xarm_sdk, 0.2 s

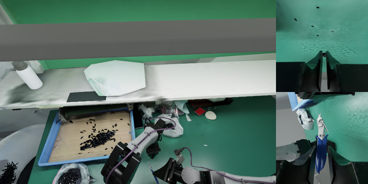R 92 9 123, 54 71 -45, -15 -45 -88, 23. L 196 7 53, -3 0 -100, 3 -100 -1, 7. Camera -29 120 866, 67 -9 -73, -14 -99 0
right.set_servo_cartesian([92.2, 9.1, 123.5, -117.1, -8.0, -33.3])
right.set_gripper_position(230)
left.set_servo_cartesian([196.2, 6.7, 52.6, -179.7, 1.6, 2.0])
left.set_gripper_position(66)

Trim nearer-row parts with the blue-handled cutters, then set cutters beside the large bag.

right.set_servo_cartesian([92.7, -4.4, 96.9, -122.8, -9.4, -34.3])
right.set_gripper_position(0)
left.set_servo_cartesian([200.4, -3.7, 30.2, -179.4, -1.6, 2.5])
left.set_gripper_position(0)
